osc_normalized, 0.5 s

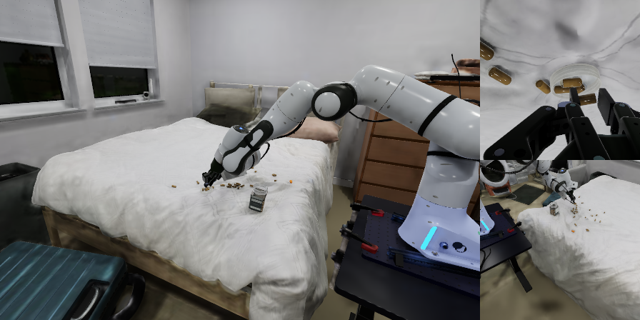R 838 -2 54, 50 -2 -86, 18 98 9, 26. Camera 172 800 564, 49 -80 -35, -84 -53 4

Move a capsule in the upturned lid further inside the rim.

[-0.031, -0.036, -0.041, 0.000, 0.000, 0.000, 1.00]
